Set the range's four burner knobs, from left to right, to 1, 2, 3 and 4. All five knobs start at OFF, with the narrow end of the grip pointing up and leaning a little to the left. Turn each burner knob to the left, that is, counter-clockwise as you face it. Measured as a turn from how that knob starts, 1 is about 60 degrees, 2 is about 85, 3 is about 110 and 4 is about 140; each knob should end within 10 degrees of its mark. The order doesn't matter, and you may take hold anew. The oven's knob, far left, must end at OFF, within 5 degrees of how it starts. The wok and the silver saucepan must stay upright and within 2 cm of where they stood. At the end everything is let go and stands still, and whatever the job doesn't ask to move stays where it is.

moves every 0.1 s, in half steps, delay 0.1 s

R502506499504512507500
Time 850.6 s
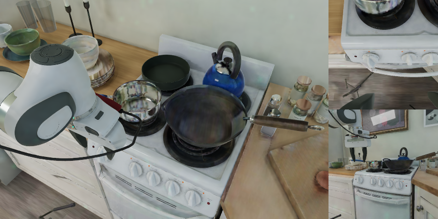C546 R453649354502599511589503454080e391551249

R504512501508522514500
R509522502513536525495
R509528504517546532495
R511532503520552536492
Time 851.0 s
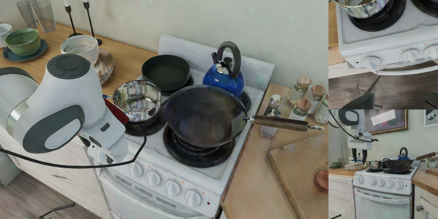C546 R453652354492598518576518437077e393550250

R511532503523556537494
R511532503523558537492
R512532505523558539494
R510532507523558537492
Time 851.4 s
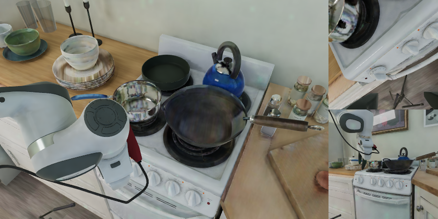C546 R456658354478589539536545418068e397550251

R512532507523558537495
R512532505521558538493
R512532505523558539495
R514532506523558537492
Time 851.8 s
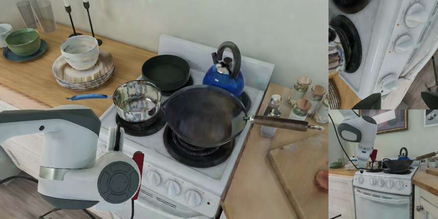C546 R459665355477572565477561424058e402550253

R516534504522558535494
R516530504522558535492
R516530504522558535495
R513532503523558537493
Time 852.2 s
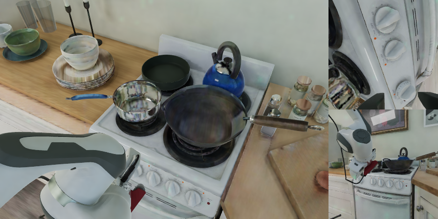C546 R462671355489558581437559449049e406550256

R516532504523558537495
R516534504522558535494
R515532502520558536500
R513530503518554534500
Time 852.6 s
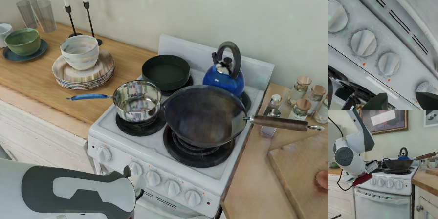C546 R465678356512544589409541491042e411550263

R513528503517552532500
R509522504515540525500
R505518503511530518500
R504508501505514509500
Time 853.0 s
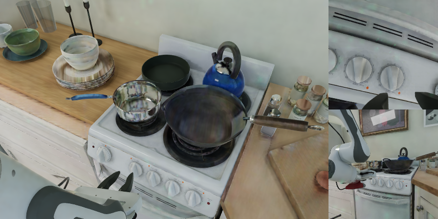C546 R467683356532539586406520526041e414551269

hold
hold
hold
hold
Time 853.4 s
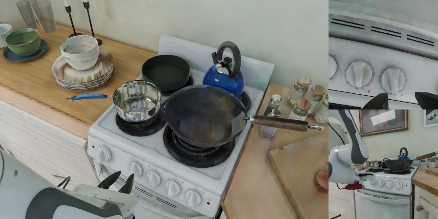C546 R468684356535539585406517530041e416552272

R509514510
R518528518
R523532531
R522524533
R514508527
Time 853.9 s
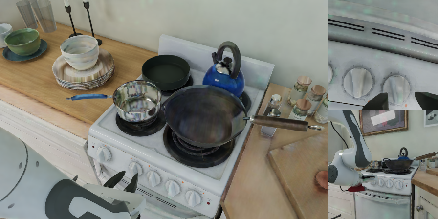C546 R471688360534539585406517530041e419554278

R507506517
R502504506500502500495
R501502504500502500495
R499502502500500500490
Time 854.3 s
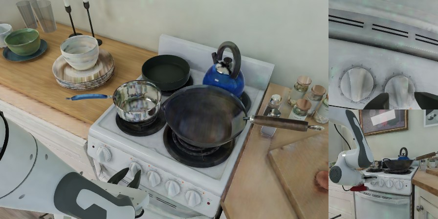C546 R473689363535539585406517530037e421555282

R499502502500500500490
R498502501500500500490
R498500501502500499490
R498500501502500499490
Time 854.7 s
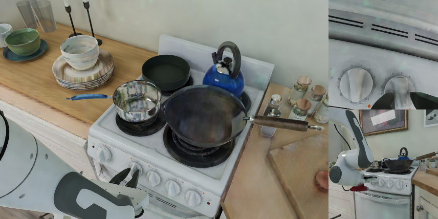C546 R473690363535539585406517530024e421555282

R500500500500500500490
R500500500500500500491
R500500500500500500492
R500500500500500500495
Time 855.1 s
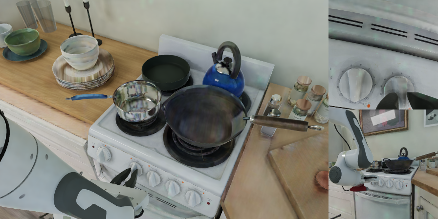C546 R472690363535538586406517530017e421555282

R500500500500500500495
R500500500487488470505
R500500500475474441500
R501500502472470429500
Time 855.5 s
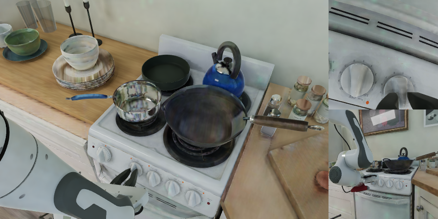C546 R472690363535539586408533522017e421555282

R502500501472470431500
R502500501472470431500
R502500501472470431500
R502500501478476444500
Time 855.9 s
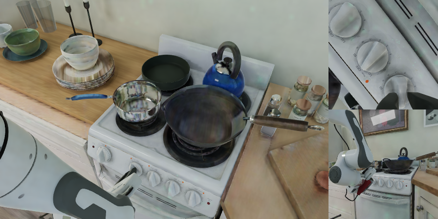C546 R472690362535539585441580487017e420555282

R503500503484482459500
R502498501492492479524
R499496498498500494524
R492492486505506511515
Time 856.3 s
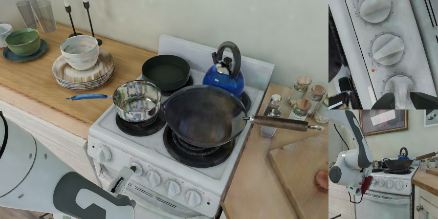C546 R472690362535539585458588477039e420554281

R485488475510512520500
R505486465522524542500
R527488461529536560500
R548494464534540567500
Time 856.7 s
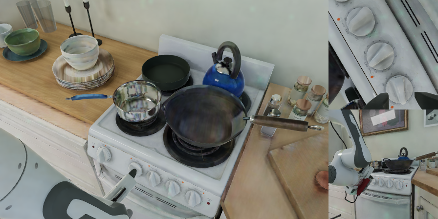C546 R473688357538538584436576494040e419553278

R553496468534540567500
R554502478534538567500
R551508488532538568500
R537514512517520539500
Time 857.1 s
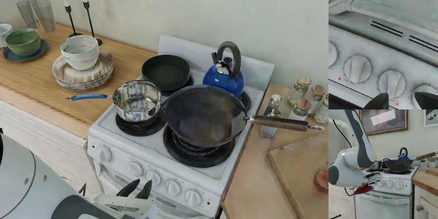C546 R483687351544538582411533533040e421554277

R523514531505504509500
R509512524
R502506508
hold
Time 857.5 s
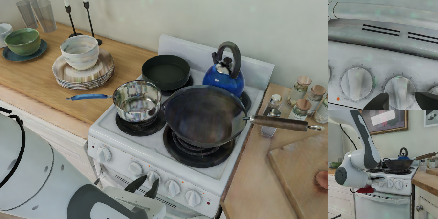C546 R488690355544538581410521538040e424556281

hold
hold
hold
R500498500500500500495
R500498500500500500495
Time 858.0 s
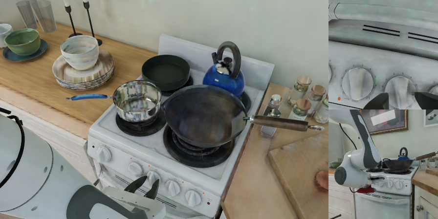C546 R488690355544538581410521539039e424556281

R500500500500500500490
R500502500500500500490
R500502500500500500490
R500500500500500500490
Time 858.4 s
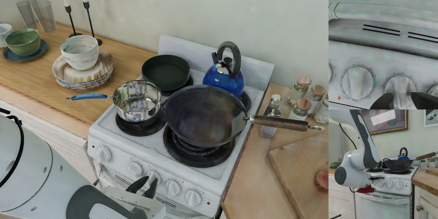C546 R488689355544538581410521539026e424556281

R500500500500500500490
R500500500500500500490
R500500500500502500492
R500500500500502500495
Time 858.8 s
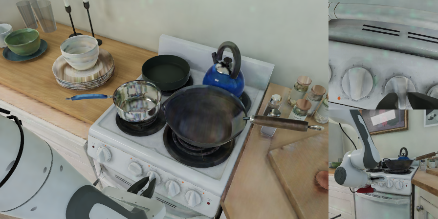C546 R488689354544538581410521539018e424556281

R500500500500500500495
R500500500483486469505
R500500500466472439500
R500500500461466428500
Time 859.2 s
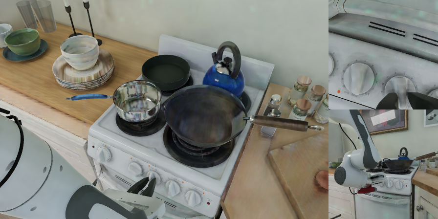C546 R488689354544538581412538530017e424556281

R500500500462468430500
R502500499462468430500
R502500499462468430500
R502500499462468430500
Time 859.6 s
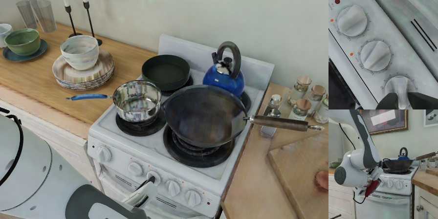C546 R487690354544539581442581493017e424556281

R502498501462468430500
R502498501470474444500
R502498501478482458500
R499498498490490480523
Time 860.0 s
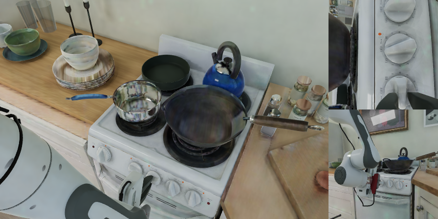C546 R487690354544539581488592463017e424556282

R499496496498498494523
R491492484505504509515
R485488475510510520500
R498488469526522547500
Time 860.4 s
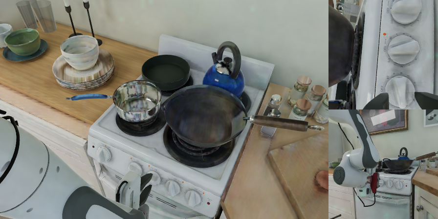C546 R486688352545539581486592464040e423555279

R515490471537530566500
R532498474541532574500
R540498474540532574500
R544502479540532574500
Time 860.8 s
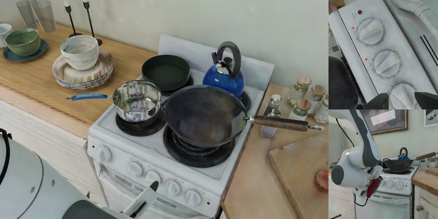C546 R490687346545538581441580495040e423554276

R546504481540532574500
R540508489540534574500
R538506495541534574500
R527512515524518541500
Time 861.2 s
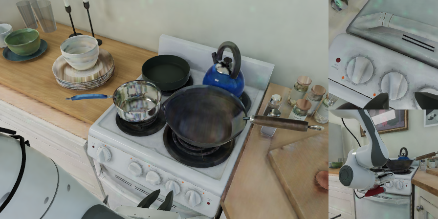C546 R499687342545538581412534533040e426555277

R521518531505502511500
R511516524
R505506511
hold
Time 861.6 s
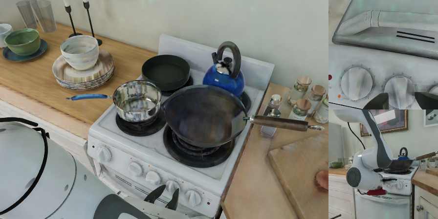C546 R503689346544538581410521539040e430558281

hold
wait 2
R500500500500500500495
R498500501500500500495
R500500500500500500490
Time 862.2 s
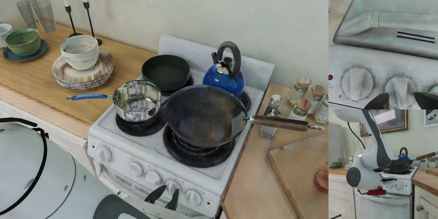C546 R503689346544538581410521539037e430557281

R500500500500500500490
R500500500500500500490
R500500500500500500490
R500500500500500500490
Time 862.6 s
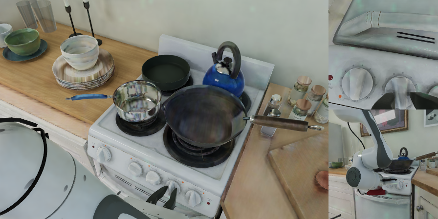C546 R503689346544539581410521539023e430557281

R500500500500500500490
R500498500500500500491
R500498500500500500495
R500498500500500500495
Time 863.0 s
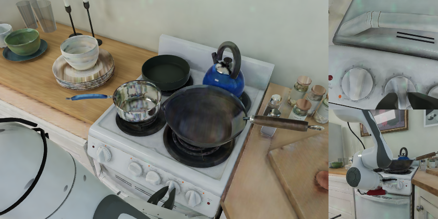C546 R503689346544539581410521539018e430557281

R500498500483484468495
R500498500465470433505
R500498500460464424500
R501498502460466424500
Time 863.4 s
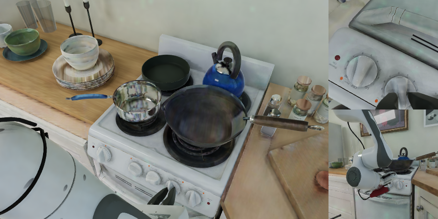C546 R503690346544539581418553519018e430557281

R501498502460464424500
R501498502460464424500
R501498502460464424500
R501498502460464424500
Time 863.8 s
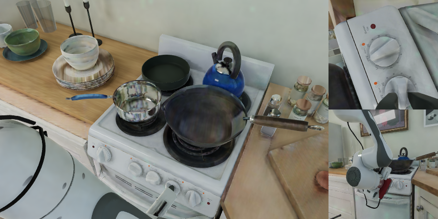C546 R503690346544539581460589479018e429557282

R501498502460464424500
R501498502460464424500
R501498502469472440500
R501498502479480456500
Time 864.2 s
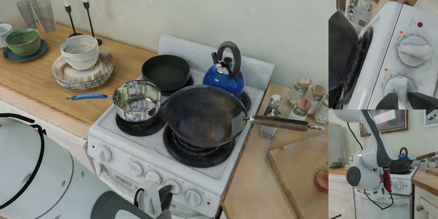C546 R503690346544539581519584449018e429557282

R498498501490490478523
R497496497498498494523
R489492484505504509514
R485488475511508518500
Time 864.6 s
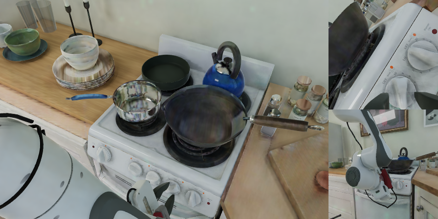C546 R503689345545539581532577445039e428557281

R494488473528522546500
R509492474541532572500
R524498481543534579500
R530500481543534579500
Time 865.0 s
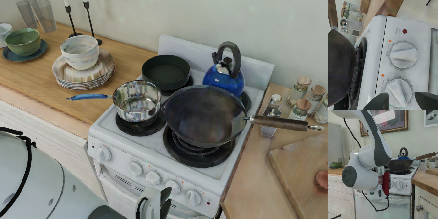C546 R503687340545538581489592462039e427556277

R534502482543534579500
R534504482543534579500
R537504485543536579500
R536504488543536579500
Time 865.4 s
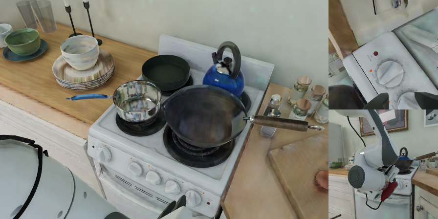C546 R510687335545538581433574502039e430557277

R532506495543534577500
R529508498545534579500
R523514516525518545500
R519518532505502511500
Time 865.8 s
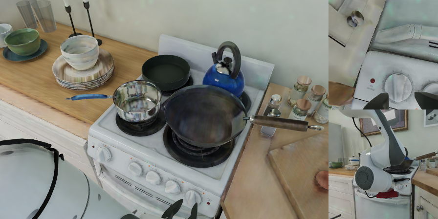C546 R517687334544538581410521539039e434559278

R511514526
R503508510
hold
hold
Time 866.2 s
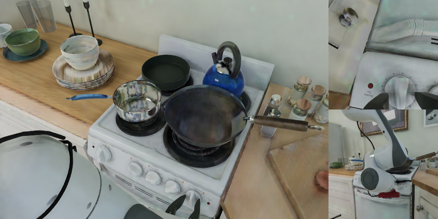C546 R518689338544538581410521539039e436560281

hold
hold
R501502502500500500495
R501502502500500500495
R501500502500500500490
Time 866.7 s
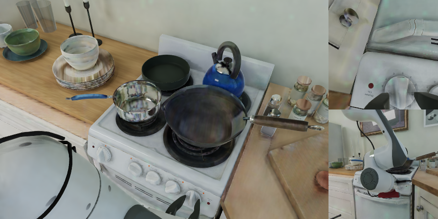C546 R518689338544538581410521539037e436560281

R500500500500500500490
R500500500500500500490
R500500500500500500490
R500500500500500500490
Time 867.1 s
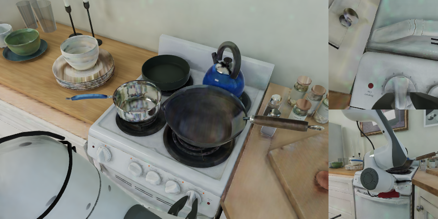C546 R518689338544538581410521539023e436560281

R500500500500500500490
R502500499500500500492
R502500499500500500495
R502500499500500500495
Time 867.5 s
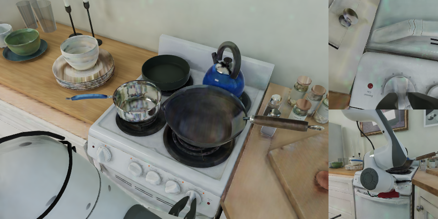C546 R518689338544538581410521539018e436560281

R502500499482484466505
R502500499462468430500
R502500501456464419500
R502500501457464421500
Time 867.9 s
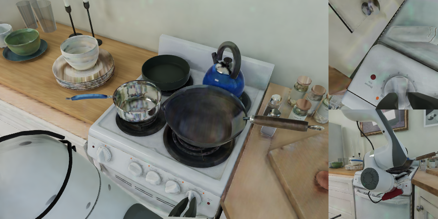C546 R518689338544539581418555518018e436560281

R502500501459464420500
R502498501459464420500
R502498501458464418500
R501498502456464419500
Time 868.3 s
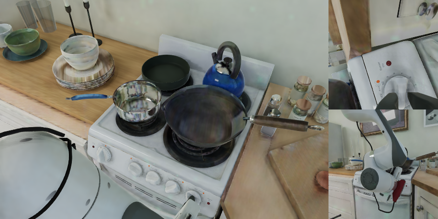C546 R518690337544539581465590476018e435560283

R501498502457464421500
R501498502457462421500
R501498502459462420500
R501498502459462420500
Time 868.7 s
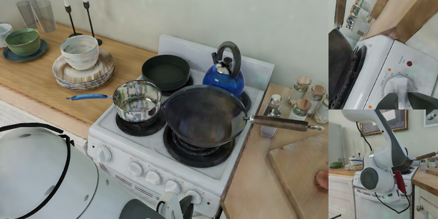C546 R518690337544539581538574444018e435561284

R499498504468470436500
R499498504476478453500
R498498501489490476523
R496496499498498494523
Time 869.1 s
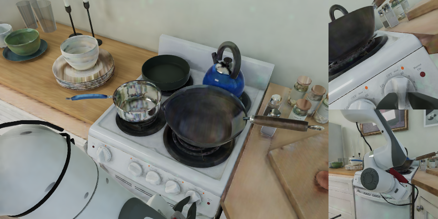C546 R519690337545538581568545442022e434561285

R489492482501500502515
R484484471
R472476452500500500533
R467474443500500500532
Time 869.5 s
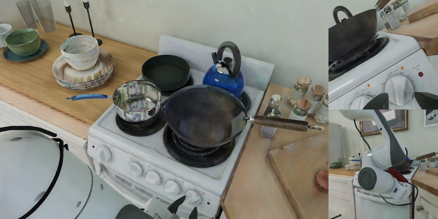C546 R516687333544538581568544442046e432559281

R469478450500500500527
R480482464500500500511
R488494487498500501505
R495498495
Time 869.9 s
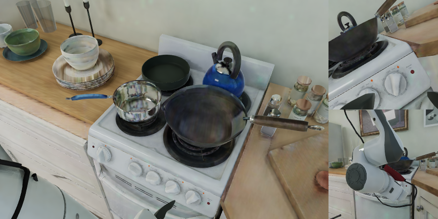C546 R511683324545538581568544441079e428555271

hold
hold
hold
hold
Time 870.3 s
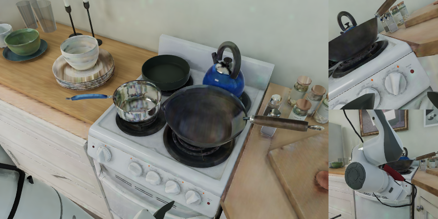C546 R511683324545538581568544441079e427554271

hold
hold
hold
hold
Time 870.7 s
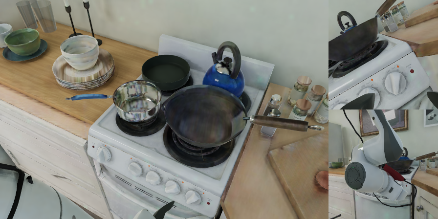C546 R511683324545538581568544441079e427554271

hold
hold
hold
hold
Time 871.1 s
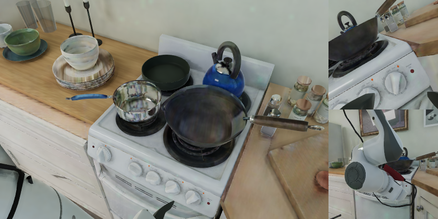C546 R511683324545538581568544441079e427554271

hold
hold
hold
hold
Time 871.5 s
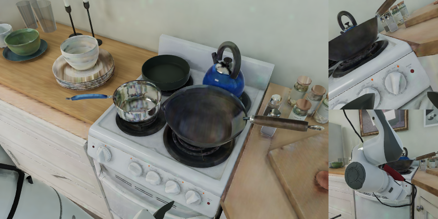C546 R511683324545538581568544441079e427554271

done
